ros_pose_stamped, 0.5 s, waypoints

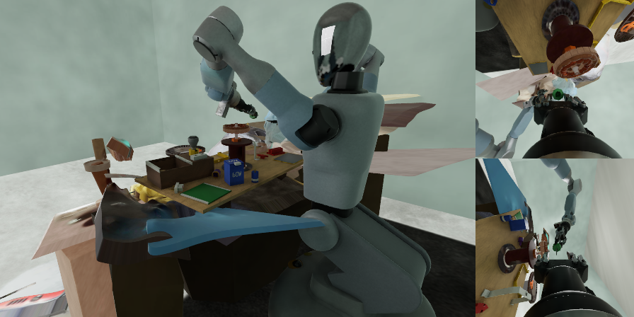R 421 -180 879, 41 91 7, 10 -12 99, 60. L 454 -100 886, 13 -89 -43, 98 5 19, 38. Camera -327 901 1052, 63 -72 -29, -75 -66 -1
right_pose: {position: {x: 0.4213, y: -0.1802, z: 0.8792}, orientation: {x: 0.192, y: 0.656, z: 0.723, w: 0.102}}
right_gripper: {position: 0.0595}
left_pose: {position: {x: 0.4540, y: -0.0995, z: 0.8855}, orientation: {x: 0.620, y: 0.576, z: -0.303, w: 0.438}}
left_gripper: {position: 0.0383}

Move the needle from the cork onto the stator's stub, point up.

right_pose: {position: {x: 0.4214, y: -0.1803, z: 0.8791}, orientation: {x: 0.193, y: 0.655, z: 0.723, w: 0.102}}
right_gripper: {position: 0.0585}
left_pose: {position: {x: 0.4450, y: -0.1187, z: 0.8849}, orientation: {x: 0.605, y: 0.579, z: -0.318, w: 0.446}}
left_gripper: {position: 0.0000}
